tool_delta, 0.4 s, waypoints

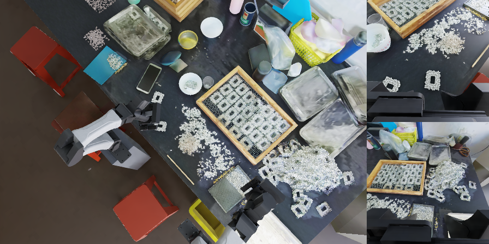R 306 1106 -43, 53 67 52, 70 -1 -71, 74. L -155 1269 290, 60 80 -1, -6 3 -100, 73. Camera 1320, 0 98 22, 100 0 0

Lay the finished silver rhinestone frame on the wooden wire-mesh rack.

R500500500 L491511519489496507500
